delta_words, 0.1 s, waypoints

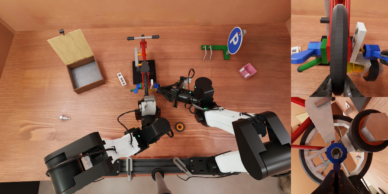R 49 661 255, -90 24 37, 3 87 -50, 7. L -9 675 221, -6 26 96, 100 0 6, 15. Camera 786, -2 95 32, 100 2 0

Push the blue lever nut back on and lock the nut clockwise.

R left 3 down 2 away 3 cw 1 close 7 L right 0 tipaway 0 close 7
